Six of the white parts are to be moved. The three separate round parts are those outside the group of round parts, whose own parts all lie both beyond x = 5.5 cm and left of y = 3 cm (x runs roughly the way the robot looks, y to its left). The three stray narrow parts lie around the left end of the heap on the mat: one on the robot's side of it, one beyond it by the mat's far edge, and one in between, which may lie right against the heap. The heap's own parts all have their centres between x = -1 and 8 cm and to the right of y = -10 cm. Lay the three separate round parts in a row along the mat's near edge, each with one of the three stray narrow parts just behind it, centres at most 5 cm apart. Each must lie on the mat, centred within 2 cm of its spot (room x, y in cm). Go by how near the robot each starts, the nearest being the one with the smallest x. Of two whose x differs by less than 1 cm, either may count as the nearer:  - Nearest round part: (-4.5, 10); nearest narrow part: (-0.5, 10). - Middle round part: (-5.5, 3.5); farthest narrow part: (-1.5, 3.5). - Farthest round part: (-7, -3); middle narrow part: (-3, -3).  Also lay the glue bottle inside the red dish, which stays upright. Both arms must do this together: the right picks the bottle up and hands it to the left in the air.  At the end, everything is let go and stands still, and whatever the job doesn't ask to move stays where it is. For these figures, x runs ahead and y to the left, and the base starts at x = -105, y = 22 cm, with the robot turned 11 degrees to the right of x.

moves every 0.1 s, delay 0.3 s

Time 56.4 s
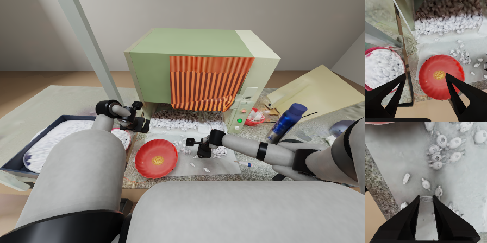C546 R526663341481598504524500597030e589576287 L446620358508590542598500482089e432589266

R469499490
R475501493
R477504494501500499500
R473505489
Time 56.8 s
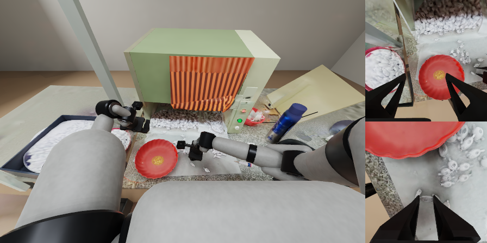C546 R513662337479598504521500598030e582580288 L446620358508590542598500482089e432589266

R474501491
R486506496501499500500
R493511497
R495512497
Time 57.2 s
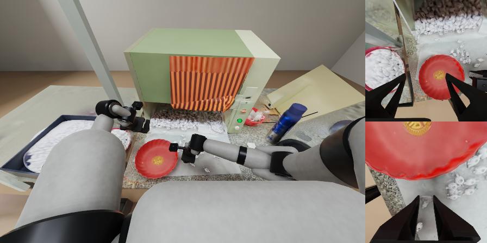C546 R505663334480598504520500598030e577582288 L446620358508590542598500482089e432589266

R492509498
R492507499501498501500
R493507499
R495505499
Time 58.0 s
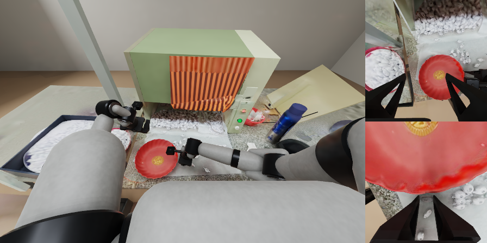C546 R502669333481598504518500598030e572585288 L446620358508590542598500482089e432589266

R496500501501500501508
R496500501
R496499501
R496500501
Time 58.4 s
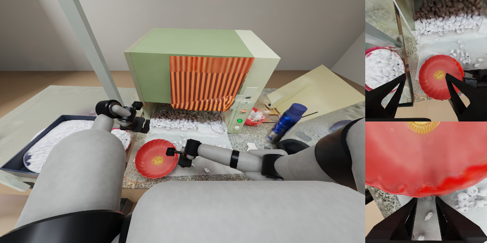C546 R502670332481598503518500598040e571585288 L446620358508590542598500482089e432589266

R497500501
hold
hold
hold
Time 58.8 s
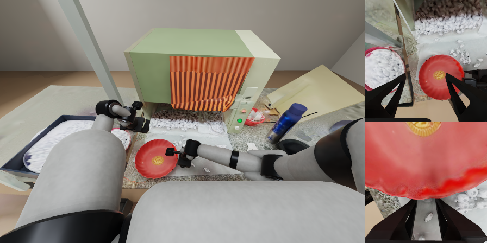C546 R501670332481598504518500598040e571585288 L446620358508590542598500482089e432589266

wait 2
R501483501500496500500
R503467501500493500500
R516468508500488500490
R532480517500487499490
R536492514500489498495
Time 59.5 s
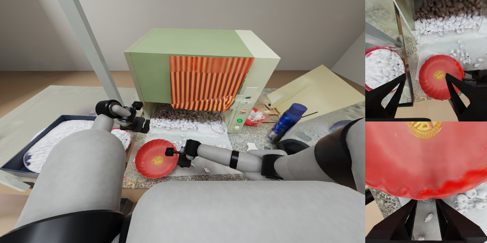C546 R500670332480598504517499599040e571585288 L446620358508590542598500482089e432589266

R535496511500489498500
R531499510499488498500
R531498512500490498500
R523499509500495498500
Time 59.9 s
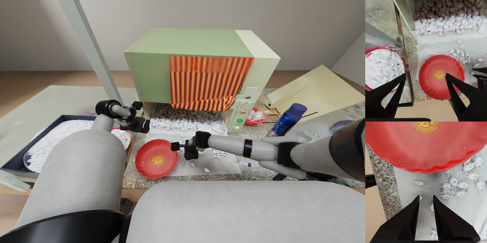C546 R508660337478598501499499600030e581574292 L446620358508590542598500482089e432589266

R517503504500493498500
R515506504500491499500
R515505505500491499500
R516505504499494498500
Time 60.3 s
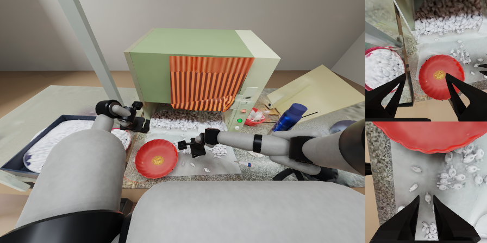C546 R516661341478598498487499599030e586569293 L446620358508590542598500482089e432589266

R512502503499496498500
R506502502
R504503501
R504506499
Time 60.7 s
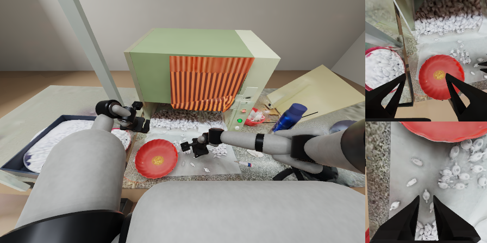C546 R520663342479598496477499597030e587568293 L446620358508590542598500482089e432589266

R501506499
R500505500
R499502498
hold
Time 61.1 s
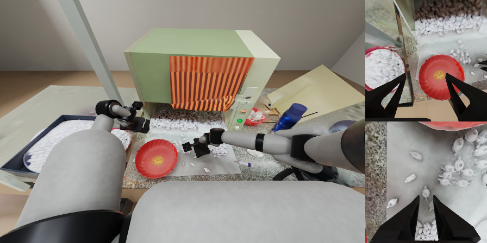C546 R523665343481598495475500597030e586568294 L446620358508590542598500482089e432589266

hold
hold
hold
R498504499
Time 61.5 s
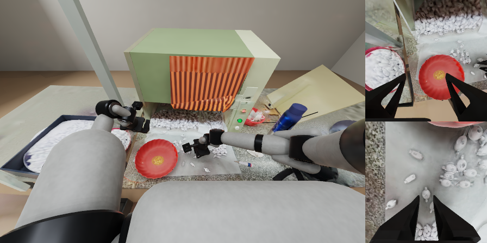C546 R523666343481598495475500597030e586569294 L446620358508590542598500482089e432589266

R497510499
R497511498
R499509498
R499504501
R500502502
R499500501501500501481
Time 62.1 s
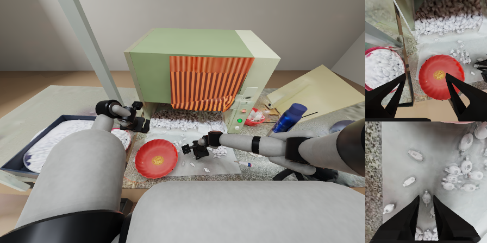C546 R522670342481598494475501597030e584570293 L446620358508590542598500482089e432589266

R500500500501500500481
R500500499500500500490
R501500499500500500494
R501499499500500500494
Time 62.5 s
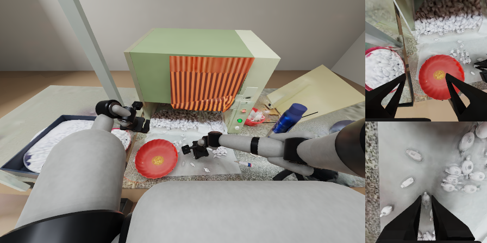C546 R521671343480598495475500597020e583571293 L446620358508590542598500482089e432589266

R501499499500500500494
R500495499500500500504
R500491499
R500480501
R503474500
R504480503
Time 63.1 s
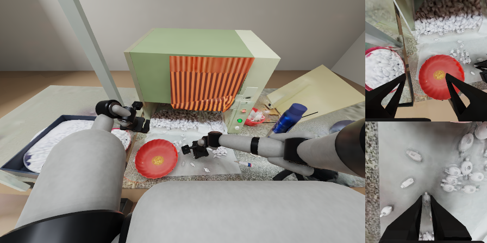C546 R521670343480598495474499597018e584571293 L446620358508590542598500482089e432589266

R505491504
R504498500
R504499499
R504499499
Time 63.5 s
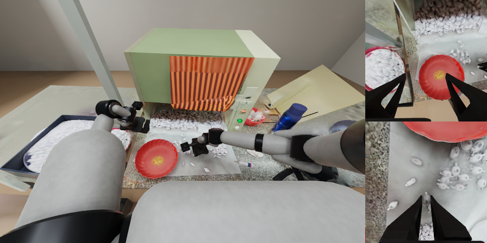C546 R520663343479598496474498597018e586568293 L446620358508590542598500482089e432589266

R504499499
R503499499
R502499499
R501498500
R500498501
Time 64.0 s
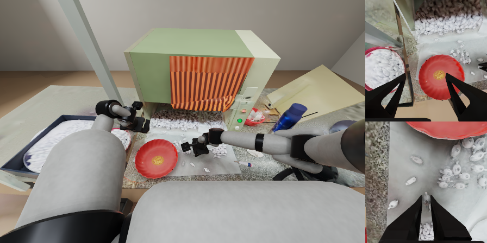C546 R521664342480598496474499597018e586568293 L446620358508590542598500482089e432589266

R499497501
R499498501
R499498500
hold
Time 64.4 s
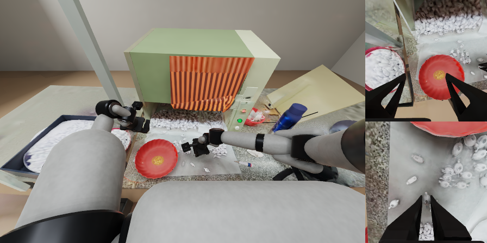C546 R521664342480598496475499597018e587568293 L446620358508590542598500482089e432589266

R499498500
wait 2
R489499490500501500500
R478498479500502500500
R479499480
R476498482500501502500
R476500478500503501500
R472500473
R472502474499501501500
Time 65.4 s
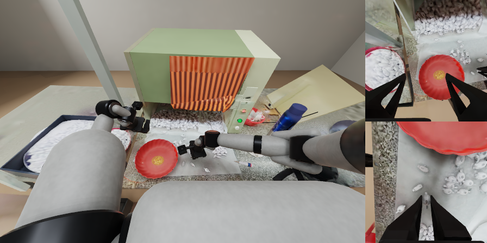C546 R516662337481598496477499597018e585569293 L446620358508590542598500482089e432589266

R478502481
R480503484500502501500
R484502487
R490506492
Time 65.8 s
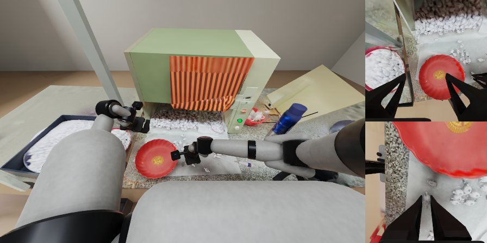C546 R508663329481598496479500598018e582572293 L446620358508590542598500482089e432589266

R493509495500501501500
R495509497
R497509498500502500500
R497508499
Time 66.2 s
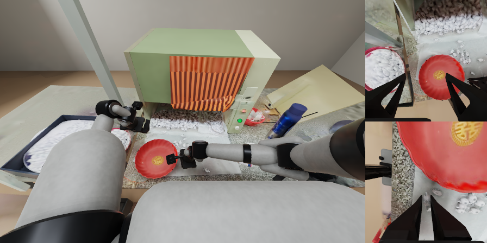C546 R503664325480598496481500598018e580575292 L446620358508590542598500482089e432589266

R496507499
R497506501
R499507502
R497504502501501501514
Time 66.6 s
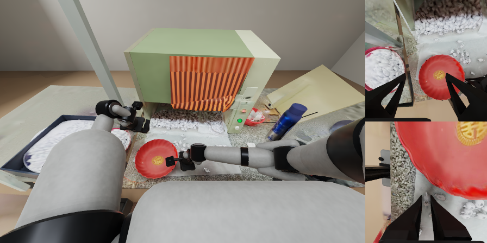C546 R502668323481598496482500598018e578577291 L446620358508590542598500482089e432589266

R497501502501501501511
R497499502501500501508
R497499503
R497499503
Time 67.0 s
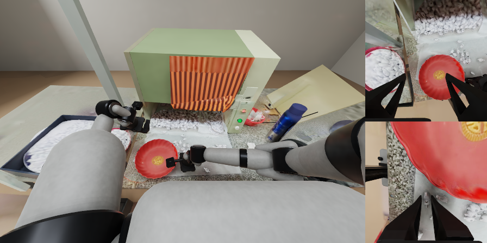C546 R502670323481598496483501599025e577578290 L446620358508590542598500482089e432589266

R497499502
R498500502
hold
hold
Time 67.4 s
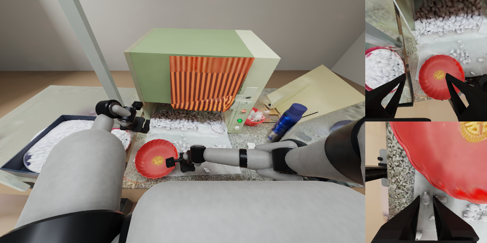C546 R502670323481598497483500598028e577578290 L446620358508590542598500482089e432589266

hold
hold
R502482502500503500500
R505466504500505500500
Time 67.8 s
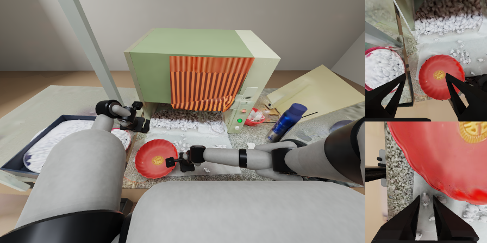C546 R502670323480598497483500599028e577578290 L446620358508590542598500482089e432589266

R514470514500508500500
R529485528500510499500
R535496526499510498500
R532498522499509498500
R529498523499509499500
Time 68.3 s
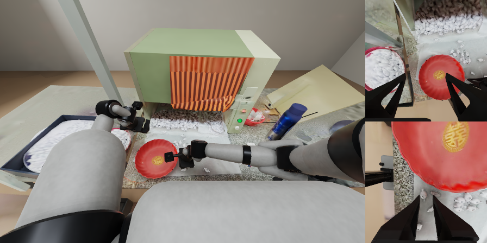C546 R502661327477597499490499599028e580576291 L446620358508590542598500482089e432589266

R528498524500509499500
R531501522499510499500
R528501520499510499500
R526500520499508499500
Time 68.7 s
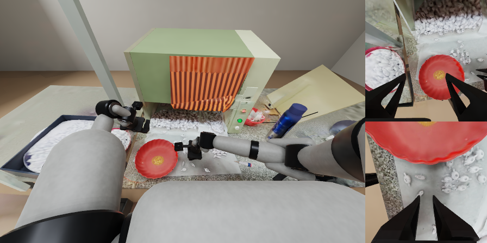C546 R513660338478598502504498600028e585574290 L446620358508590542598500482089e432589266

R516502508498505499500
R513504506499506500500
R511506506499507500500
R513508506499507499500
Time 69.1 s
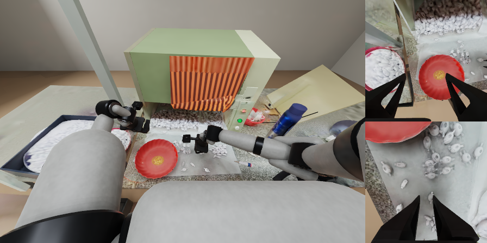C546 R523659347480598506515498599028e587573290 L446620358508590542598500482089e432589266

R510507504499506500500
R506504503499504500500
R503505500
R500506499
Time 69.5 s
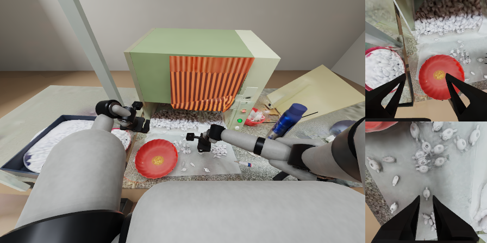C546 R528662350480598507524498597028e587575289 L446620358508590542598500482089e432589266

R499506499
R499506499
R499505500
R500503500
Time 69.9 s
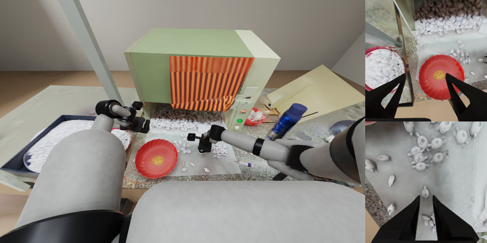C546 R529664350481598506526499596028e586576289 L446620358508590542598500482089e432589266

hold
hold
hold
hold
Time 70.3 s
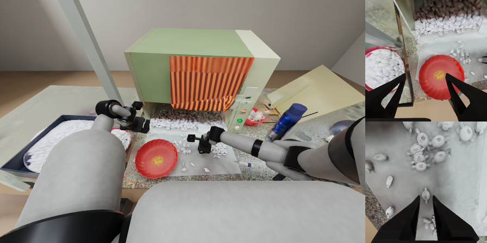C546 R529666350481598506526500596028e585577289 L446620358508590542598500482089e432589266

R500504499
R500509499
R499511498
R499509498
R499504500
hold
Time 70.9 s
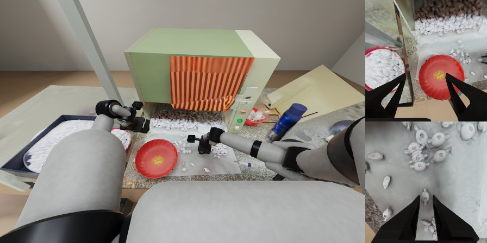C546 R529669350481598506526499596028e585578289 L446620358508590542598500482089e432589266

R500500500500500500484
R499499499500500500484
R500499499500500500491
R500499499500500500494
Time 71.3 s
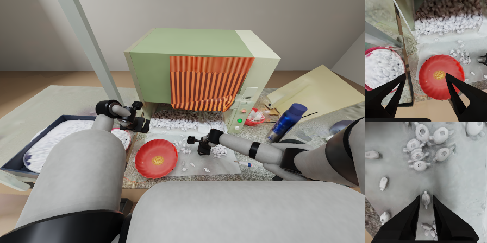C546 R529671350481598506526499596025e584579289 L446620358508590542598500482089e432589266

R500499499499500500494
R500499499499500500494
R500494500500500500504
R500490500
R500480500
R503474499
R504481501
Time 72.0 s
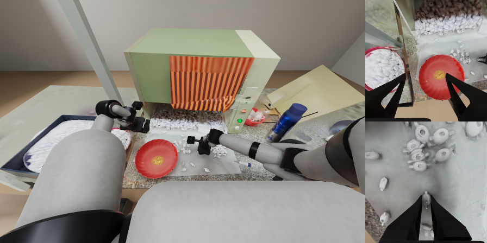C546 R529670350480598506526499597018e584578289 L446620358508590542598500482089e432589266

R503491502
R503499498
R503500497
R503500497
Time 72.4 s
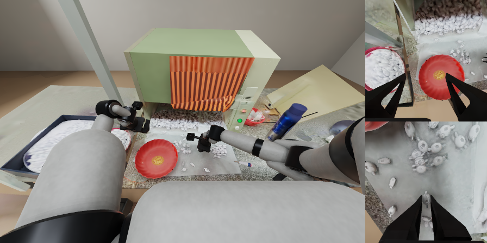C546 R528663351480598507526498596018e586576289 L446620358508590542598500482089e432589266

R502500498
hold
hold
R500498500
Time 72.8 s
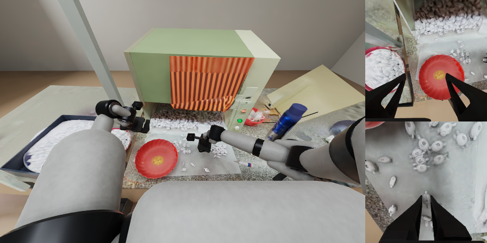C546 R528664350480598507526499596018e587576289 L446620358508590542598500482089e432589266

R500498501
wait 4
R494498486500498501500
R488498472500496501500
R490499473500496500500
R491502472499497500500
R491501469500497499500
R487501466500496500500
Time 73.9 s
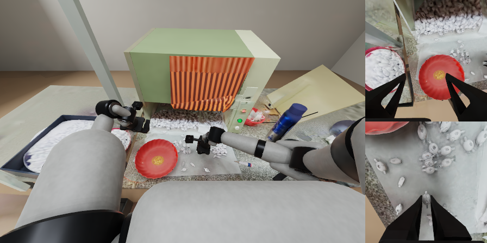C546 R525662345480598506522499597018e588576287 L446620358508590542598500482089e432589266

R488503468499496501500
R492504474500497500500
R493503478500498500500
R493502483500498500500
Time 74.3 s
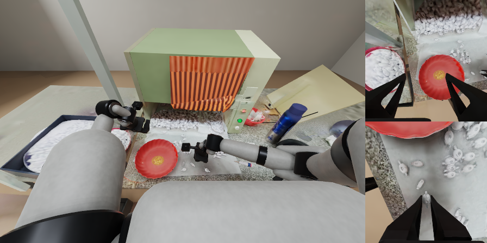C546 R521662333480598504517499599018e590577285 L446620358508590542598500482089e432589266

R497506490500498500500
R499509495501498500500
R498510496501498500500
R497510496500498500500
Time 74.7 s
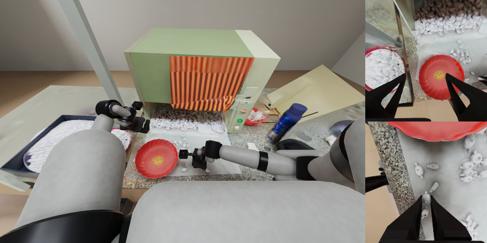C546 R518664325479598503513500599018e590578283 L446620358508590542598500482089e432589266

R497509496500498501500
R495506497500497501500
R496507497
R496506499
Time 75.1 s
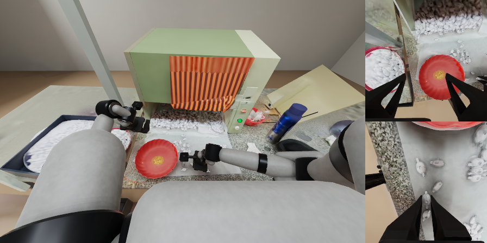C546 R519667324481598503511500599018e590579282 L446620358508590542598500482089e432589266

R495503500501500502514
R495501498500500502511
R497501498500500501508
R497499501
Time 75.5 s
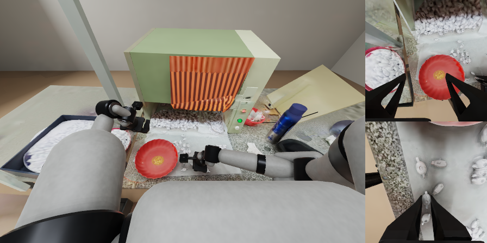C546 R519669324481598502509499600020e589579282 L446620358508590542598500482089e432589266

R498499501
hold
hold
hold
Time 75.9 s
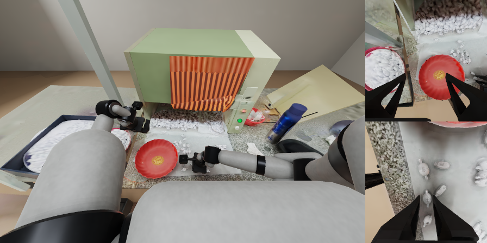C546 R519670323480598502509500600028e589580282 L446620358508590542598500482089e432589266

R498499501
hold
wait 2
R503481504500501500500
R506464508500503500500
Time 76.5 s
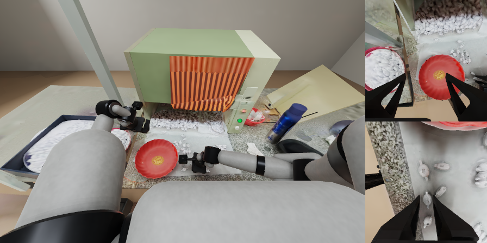C546 R518670323480598502509500600028e589580282 L446620358508590542598500482089e432589266

R515469519500505500496
R526486532501506498500
R531497530500506498500
R518498515499503499500
R517497518499503499500
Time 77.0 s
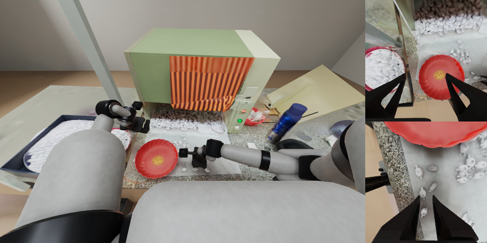C546 R519661328478597504514499599026e591577283 L446620358508590542598500482089e432589266

R520498524499504500500
R526497533500506499500
R516496520500503499500
R515498518500503500500
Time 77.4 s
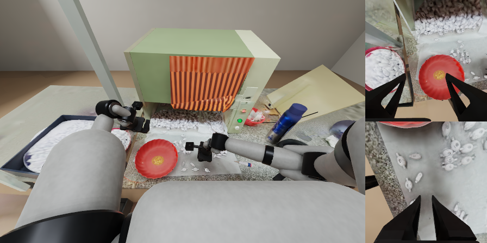C546 R526661335479598504518500598025e593575284 L446620358508590542598500482089e432589266

R517499522499504501500
R523498527499506499500
R514497518500503499500
R505500514500502501500
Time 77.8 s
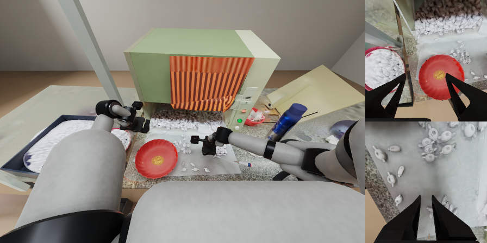C546 R535661346480598506525499597025e593573285 L446620358508590542598500482089e432589266

R505504512500503501500
R508506510500504500500
R505505508500503500500
R503505506
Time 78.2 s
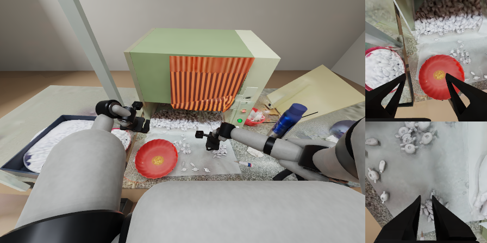C546 R541662353481598507531499595025e592573287 L446620358508590542598500482089e432589266

R501506502
R499506499
R499506498
R500507499
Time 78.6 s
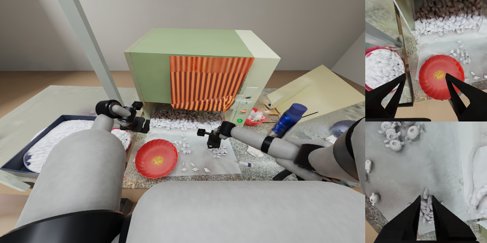C546 R544664357481598509534498594025e591574288 L446620358508590542598500482089e432589266

R500506500
R499503499
hold
hold
